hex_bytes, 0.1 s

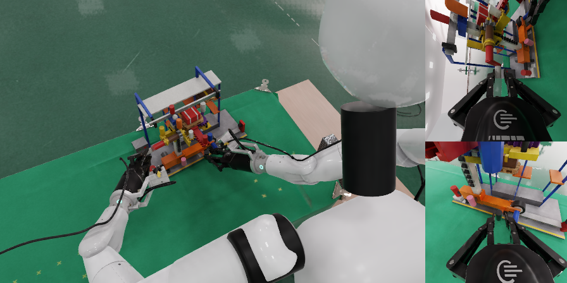R -16 1139 738, -67 56 49, 59 0 81, 28. L -219 1013 657, 11 41 90, 26 87 -43, 25. Camera 1196, 0 82 57, 100 0 0

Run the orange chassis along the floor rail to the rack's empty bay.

8058008048067F57F9C9E801803807800800800B10
